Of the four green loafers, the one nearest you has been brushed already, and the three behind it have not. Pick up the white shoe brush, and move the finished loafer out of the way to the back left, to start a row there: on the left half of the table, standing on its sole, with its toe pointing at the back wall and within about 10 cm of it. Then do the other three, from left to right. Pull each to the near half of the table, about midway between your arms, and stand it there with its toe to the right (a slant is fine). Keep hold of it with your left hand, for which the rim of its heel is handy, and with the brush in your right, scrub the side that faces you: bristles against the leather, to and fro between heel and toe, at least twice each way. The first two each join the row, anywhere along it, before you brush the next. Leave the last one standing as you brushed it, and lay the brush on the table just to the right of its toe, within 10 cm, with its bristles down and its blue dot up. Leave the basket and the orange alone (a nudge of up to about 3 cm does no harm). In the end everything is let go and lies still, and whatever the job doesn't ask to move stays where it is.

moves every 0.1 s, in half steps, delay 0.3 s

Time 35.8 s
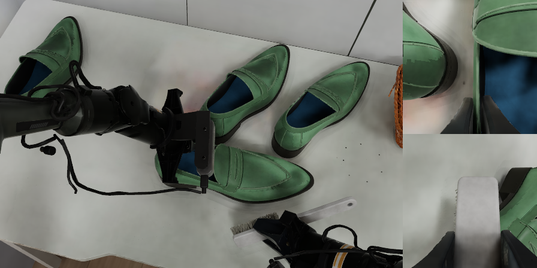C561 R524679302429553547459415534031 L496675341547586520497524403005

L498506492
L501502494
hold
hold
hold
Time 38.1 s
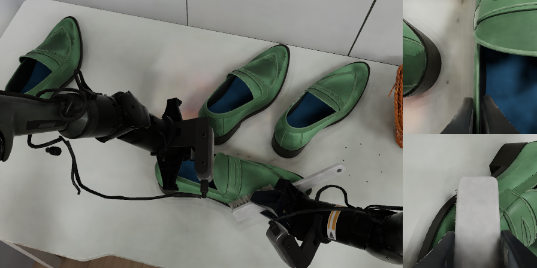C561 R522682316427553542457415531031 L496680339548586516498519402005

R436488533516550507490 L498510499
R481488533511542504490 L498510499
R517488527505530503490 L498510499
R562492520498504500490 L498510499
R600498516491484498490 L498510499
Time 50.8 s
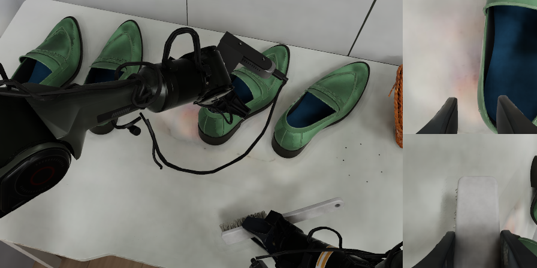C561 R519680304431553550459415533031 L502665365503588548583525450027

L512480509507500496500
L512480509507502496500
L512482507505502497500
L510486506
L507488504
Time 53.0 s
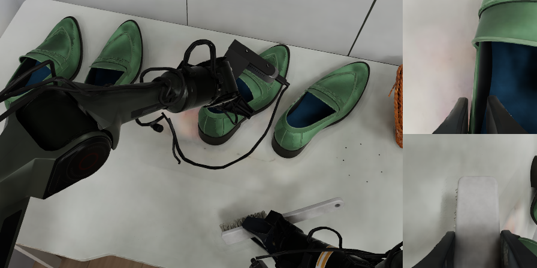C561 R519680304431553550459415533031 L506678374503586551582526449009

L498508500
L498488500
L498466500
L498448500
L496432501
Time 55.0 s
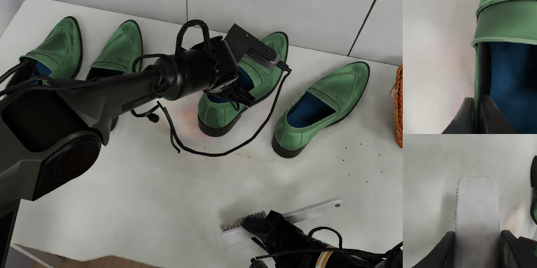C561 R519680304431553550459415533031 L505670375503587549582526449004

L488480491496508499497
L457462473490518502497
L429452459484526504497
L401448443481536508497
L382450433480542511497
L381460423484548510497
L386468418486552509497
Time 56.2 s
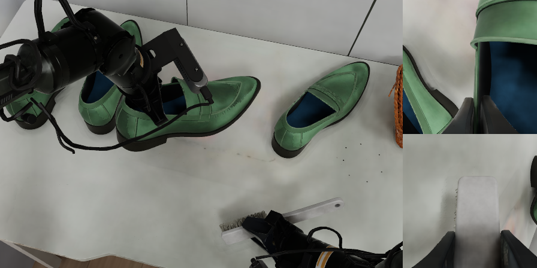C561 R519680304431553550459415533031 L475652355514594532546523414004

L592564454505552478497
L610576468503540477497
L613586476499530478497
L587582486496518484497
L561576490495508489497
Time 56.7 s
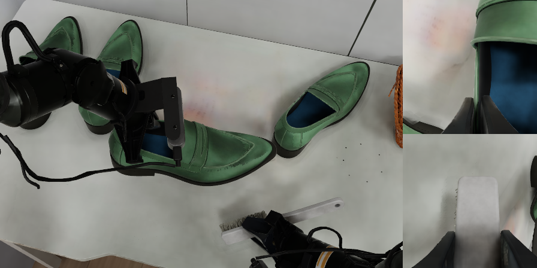C561 R519680304431553550459415533031 L481658342534591525507524403004

L531564493494500493497
L515558494493498497497
L504550493494496499497
L500544490494496499497
L497534488492496500497
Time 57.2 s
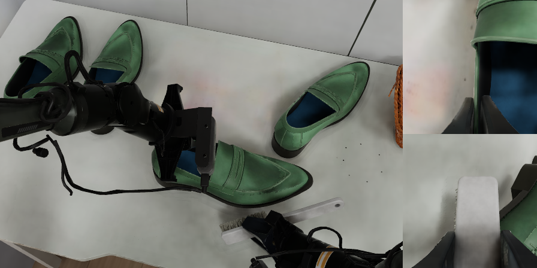C561 R519680304431553550459415533031 L496670340545587520495525403004

L497528488492494500497
L495522489492494500497
L495520489492494500497
L495520487490496502497
L495522487490496502497
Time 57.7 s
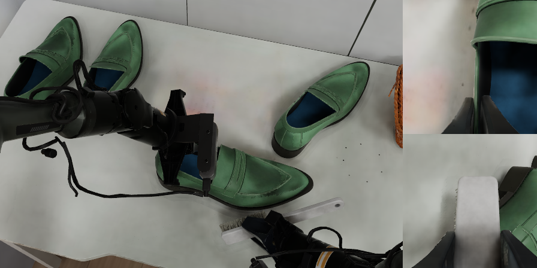C561 R519680304431553550459415533031 L497674341546586521495526404004

L495518489492496502497
L496512491494498501497
L499506494
hold
hold
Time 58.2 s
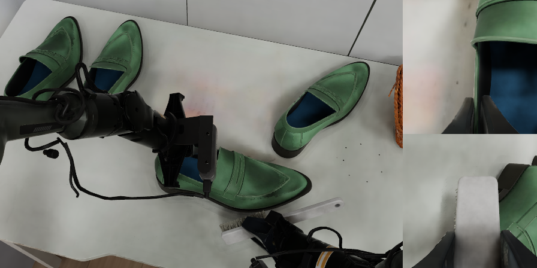C561 R519680304431553550459415533031 L496676340545587520496524403004

hold
R512502507498496499490 L500506498
R522504515496490499490 L500514498
R540510530493484497490 L500518498
R551512542491478496490 L499520502
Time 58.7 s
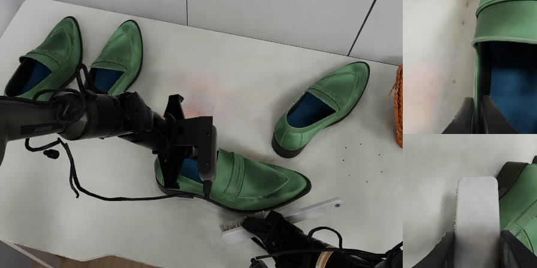C561 R519680304431553550459415533031 L496677339545587519498523403004

R548514546491478496490 L499514504
R539518544490482494490 L497514503
R526518541493490496490 L495514503
R515516540495496495490 L494512501
R496510528500496498490 L494512501
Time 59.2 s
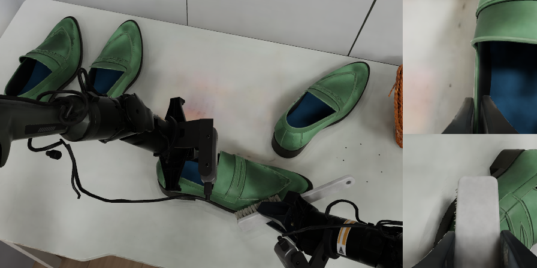C561 R527680311426553541456416531031 L497678339547587518498522402004

R479504517502496500490 L494512501
R445500513509510502490 L496512499
R414496512514526505490 L496510499
R400494511516536507490 L495510497
R397490516516542507490 L495510497
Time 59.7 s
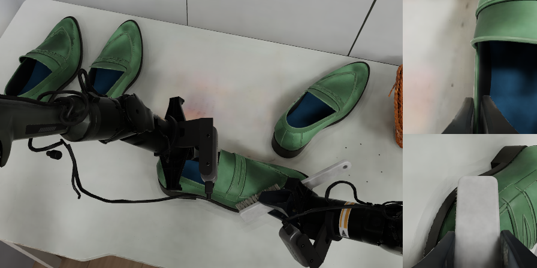C561 R526680315424554537455416530031 L497678340546586519499522403004

R421494522514546505490 L497508497
R442500526511550504490 L497508497
R487504522504540501490 L497508497
R521504518500528500490 L497506497
R562504512493500497490 L497506497
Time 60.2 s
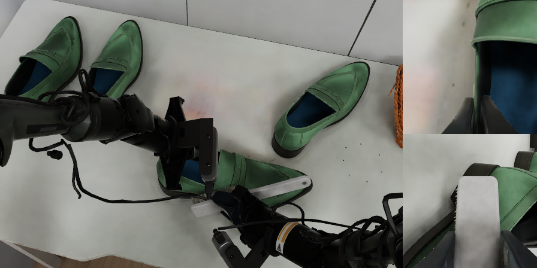C561 R505679315433547557464412531031 L497678340546586520499523403004

R598508506488482494490 L497506497
R623516508484470493490 L497506497
R629524507479464490490 L497506495
R608524506481464490490 L497506495
R583520505487462489490 L497504497
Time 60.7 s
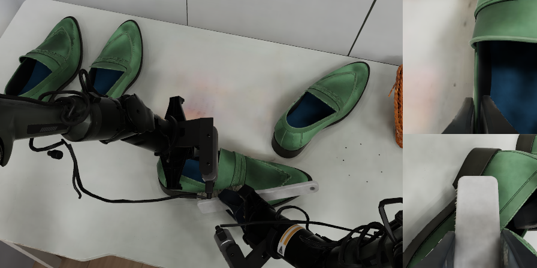C561 R511679316435548559465412533031 L497678340546586520499523403004

R536510506496472491490 L497504497
R497504503501482496490 L497504497
R451500503506506501490 L497504497
R417496505512524506490 L499504494
R400496505514536505490 L499504494
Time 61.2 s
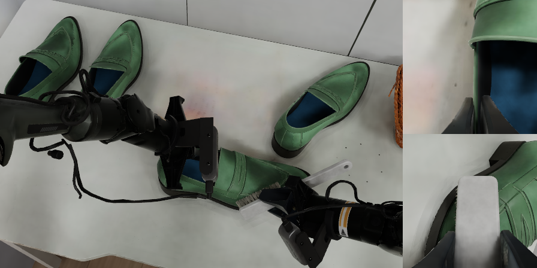C561 R527681316424554538455416531031 L497679340546586521499524403004

R398492511516542507490 L497504497
R422496516514546505490 L497504497
R443502519509548504490 L497504497
R489508515502538500490 L499504494
R524508513498528499490 L499504494
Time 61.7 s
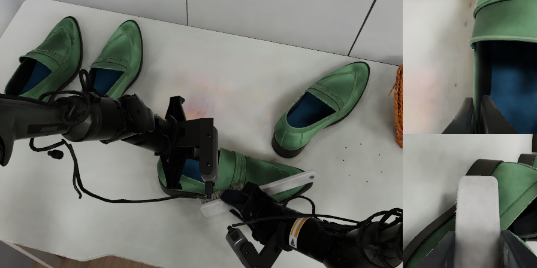C561 R508679316430548553462412530031 L497679340546586521499524403004

R563508508493500497490 L497504497
R597510502488480494490 L497504497
R618514503484468493490 L499504494
R625520506481464490490 L499504494
R606522504483462490490 L499504494
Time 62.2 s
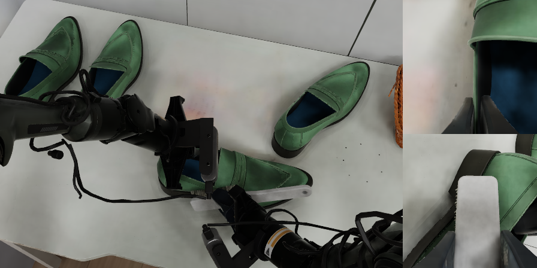C561 R508680316439548563467412534031 L497679340546586521499524403004

R581518502487460489490 L499504494
R533508502496470493490 L499504494
R496504501501482496490 L499504494
R447500502506506501490 L499504494
R415496505512524506490 L499504494
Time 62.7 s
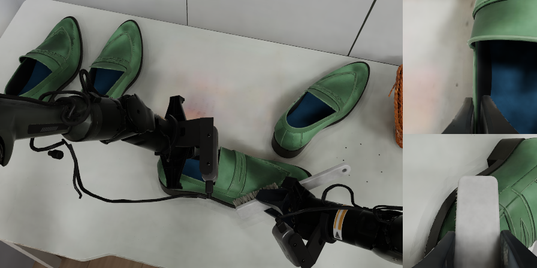C561 R527681316426554540457416532031 L497679341546586521499524403004

R399496505514536507490 L499504494
R399494507514540507490 L499504494
R422496516512544506490 L498504492
R443502519509548502490 L498504492
R489508515504538499490 L499504494
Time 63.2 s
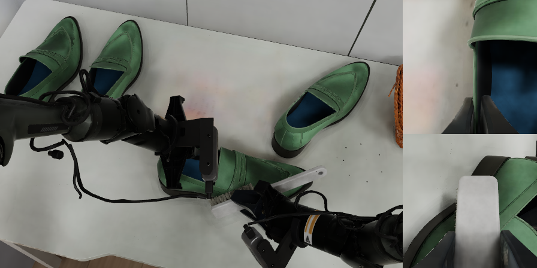C561 R513679316428549548460413529031 L497679341546586521499524403004

R521508512500528498490 L499504494
R563506508493502497490 L499504494
R597512500488480494490 L499504494
R615516502484466493490 L498504492
R625522506479462490490 L498504492
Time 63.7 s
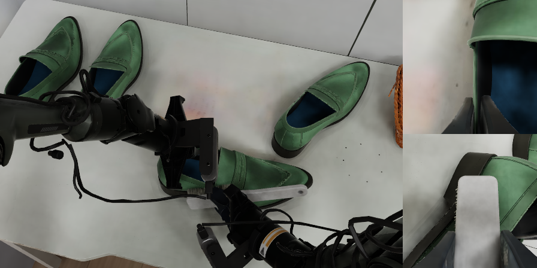C561 R505680317441547566468412534031 L497679341546586521498524403004

R606522504481462490490 L498504492
R581518502487460489490 L498504492
R540508489494476493490 L498504492
R508502473499492494490 L500504492
R476494442501506498490 L498482492
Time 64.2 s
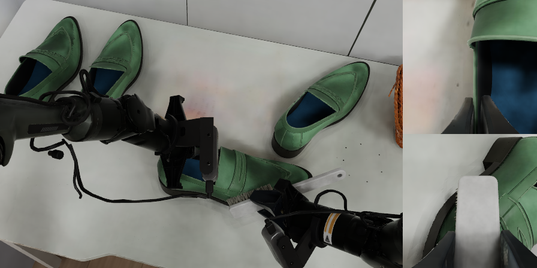C561 R525681316427553544459415534031 L497679341546586521499524403004

R459486419506514501490 L498462492
R460486425506514501490 L498446492
R472484449508514500490 L501430494
R487488480506510501490 L506436501
R497494495504506501490 L512442509502496491497
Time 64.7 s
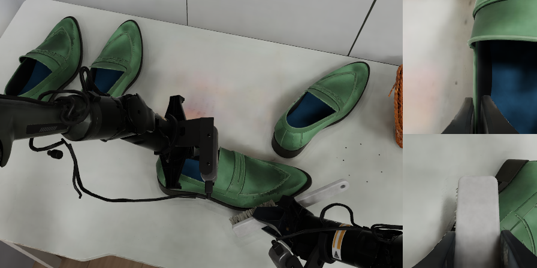C561 R523680306427554541456416533031 L496678340544587520497524403004

L519444518506492488497
L521444522507492486497
L521444522509492486497
L521444522509492486497
L520448524509492488497
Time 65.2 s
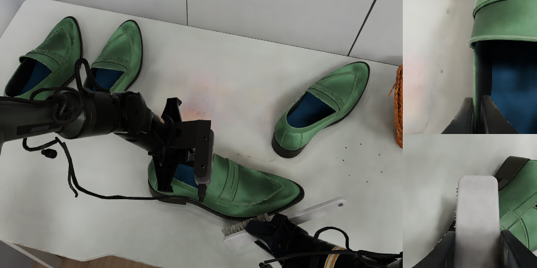C561 R521678301429553547458415533031 L494677337541590515493519402004

L517462521508492490497
L511476514504494493497
L508490506
L505496503
L503498503
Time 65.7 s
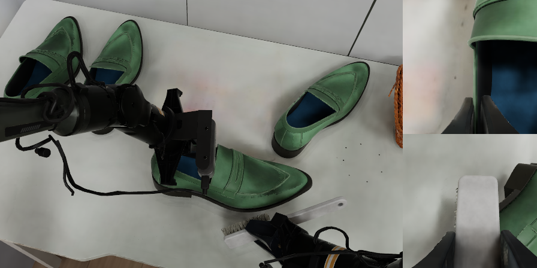C561 R521678302429552547458415532031 L496671339544588517496521402004

hold
L501500504
hold
hold
hold
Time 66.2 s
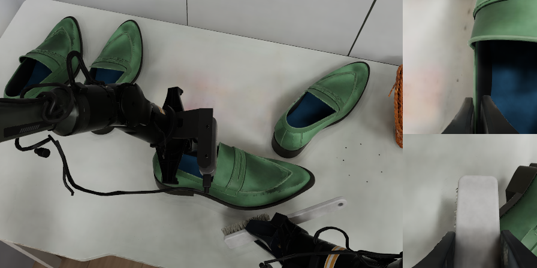C561 R521678302429552547458415532031 L496670339545587518497522402004

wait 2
R503496503 L489494498503498503497
R504490507500498500490 L479486497505496505497
R511494522498494500490 L442480497507488513497
R519500537498490500490 L408478495506482519497
R516506543500490500490 L384484502499466523497
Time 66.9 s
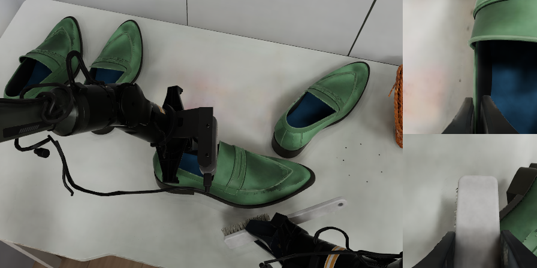C561 R521678302429552547459415532031 L496669339545587520498523403004

R511514539500492498490 L373490511495454522497
R507512523498494499490 L389498528491442516497
R505508513 L409502540492434510497
R504504507 L438506549495432503497
R501504506 L458504559498432499497
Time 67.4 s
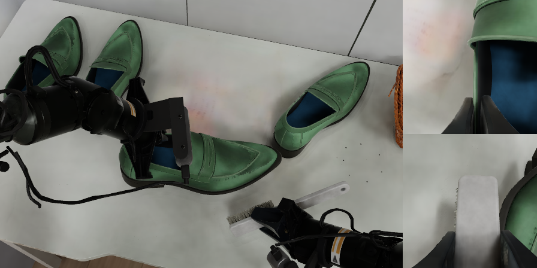C561 R523678307426551543459414531031 L479664341531591529515526405004

R501502506 L478508563501434494497
R502502508 L486512563503436493497
R501502506 L492516561505438495497
L500516562507442494497
L504518563509442496497
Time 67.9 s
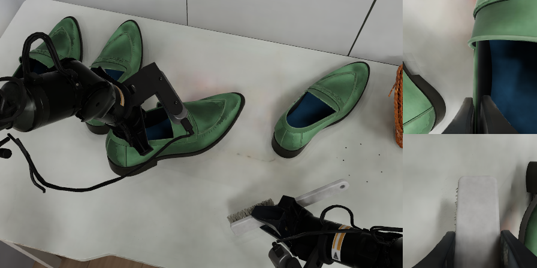C561 R523679308425551542459414531031 L469664351514592537557523421004

L507518564509442496497
L505522565510442500497
L501528566511442502497
L493536551510454506497
L488544538508466508497
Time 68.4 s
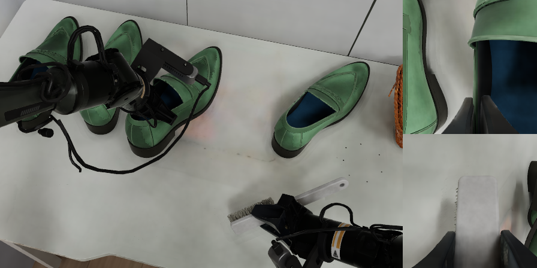C561 R524679309426552542458415531031 L470668363500590544586522455004

L487542522506482509497
L487538513506492507497
L490526509504498507497
L494522508503502505497
L495516505503504505497
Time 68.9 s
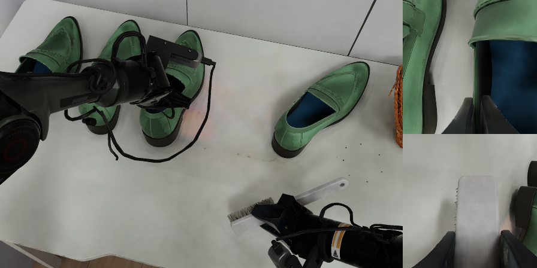C561 R524679309426552542458415531031 L470676371486588546595524482004

L493514504501506506497
L492514502501506506524
L492514500499506506524
L489514498499504506515
L485514495498504509500
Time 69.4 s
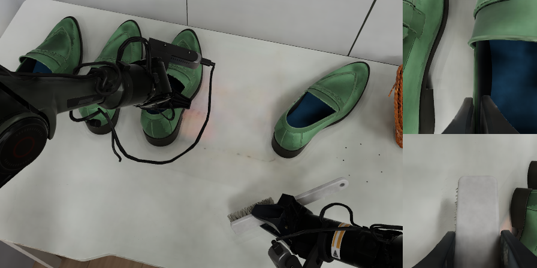C561 R524679309426552542458415531031 L471678372486587548596525484008

L486514495498502509500
L488514493496500507500
L490514494497500505500
L490512494
L493508496
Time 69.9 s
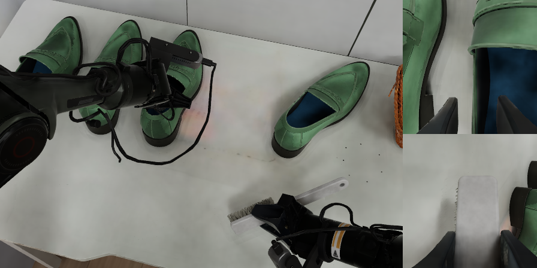C561 R524679309426552542458415531031 L471678373486586550595525482026

L496504499
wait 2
L501486496
L503472493
L507442484
L511414477
L538412479503506497500
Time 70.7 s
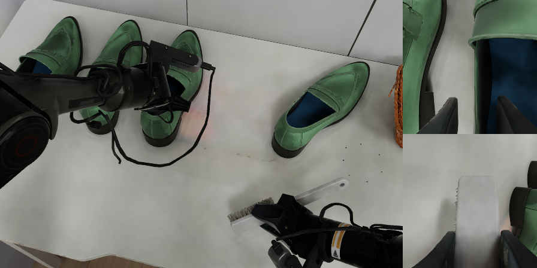C561 R524679309426552542458415531031 L470679372485586549595527481026

L562420484505510495500
L603436491505518495500
L634446492505524497500
L656456492503530497500
L664470491501532498500
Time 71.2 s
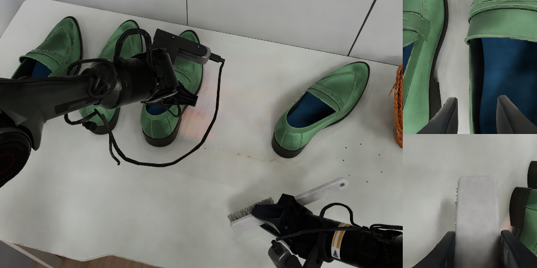C561 R524679309426552542458415531031 L476667368487586549594527478026

L665478486501534498500
L666482482501534496500
L664490472501536496500
L665496466501536496500
L645508462501534496500
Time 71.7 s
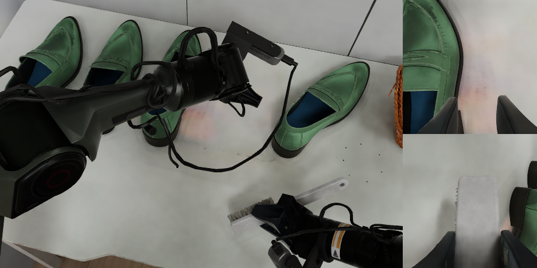C561 R524679309426552542458415531031 L507661368499584553588526460026

L628516458500530498500
L585520470500520498500
L556520483500514498500
L527508494500506498500
L516494498
